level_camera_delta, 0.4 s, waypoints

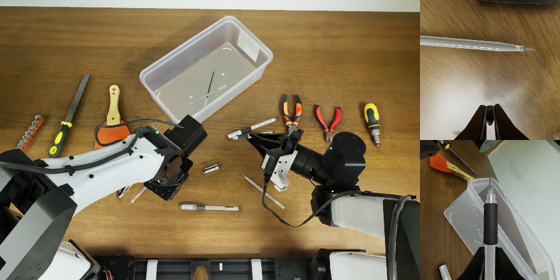R 105 606 236, -85 15 50, 24 -74 62, 10. L -78 725 164, 3 100 0, 55 -2 84, 7. Camera 747, 1 93 36, 100 -1 0

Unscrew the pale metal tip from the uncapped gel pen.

R500500500500500500490 L500507500501499504493
